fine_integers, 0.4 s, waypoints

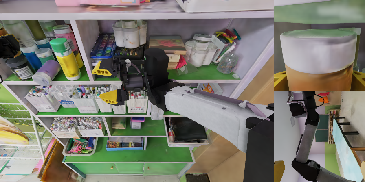R 370 126 362, -9 100 -1, -2 -1 -100, 94. L 546 527 444, 95 26 20, 26 -97 0, 63. Camera 72 8 617, 73 0 -69, 0 -100 -1
37031,12585,36215,-15799,-592,869,9400,54560,52651,44438,-18534,-2490,-22676,6251

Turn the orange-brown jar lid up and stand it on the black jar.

37029,12585,36226,-15797,-596,866,9400,54679,52816,42046,-18885,-2544,-22269,5469
